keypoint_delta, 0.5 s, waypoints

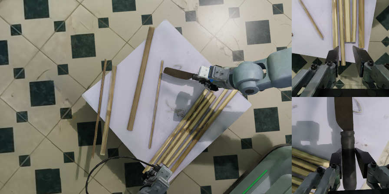R 220 1352 125, -33 94 9, 24 0 97, 25. L 54 1277 -214, 22 94 27, 78 0 -62, 24. Camera 1407, 0 100 4, 100 0 0

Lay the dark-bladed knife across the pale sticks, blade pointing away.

R475496370509500550507500497 L500500500497500503504500497
